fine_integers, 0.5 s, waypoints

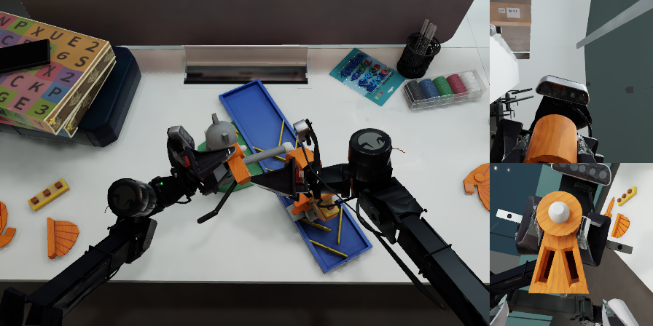R 303 -13 305, 7 99 -14, 31 -15 -94, 62. L 351 38 310, 38 -88 27, -7 27 96, 30. Camera 5 1 938, 47 2 -88, 0 -100 -2
30276,-1341,30491,-17044,-2214,-2977,6159,35106,3773,31028,12696,2900,3082,2977

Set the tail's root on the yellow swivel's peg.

30609,1307,30060,-17079,-2109,-3031,6216,35094,3765,31011,12696,2900,3082,0
